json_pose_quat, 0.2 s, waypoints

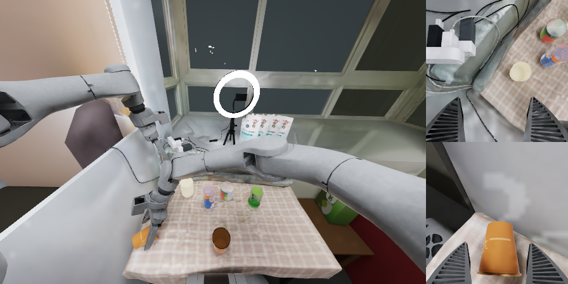R 301 303 51, -24 42 -88, 86 50 0, 103. L 570 279 292, 16 -15 -98, -81 -59 -4, 119. Base. Camera 37 24 668, 86 -2 -50, -1 -100 2
{"right": {"position": [0.301, 0.303, 0.051], "rotation": [0.215, -0.482, -0.840, -0.126], "gripper": 0.103}, "left": {"position": [0.570, 0.279, 0.292], "rotation": [0.029, 0.885, -0.453, 0.106], "gripper": 0.119}, "base": [0.000, 0.000, 0.000]}

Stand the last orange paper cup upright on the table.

{"right": {"position": [0.302, 0.302, 0.047], "rotation": [0.220, -0.481, -0.839, -0.130], "gripper": 0.105}, "left": {"position": [0.570, 0.280, 0.292], "rotation": [0.028, 0.885, -0.452, 0.105]}, "base": [0.000, 0.000, 0.001]}
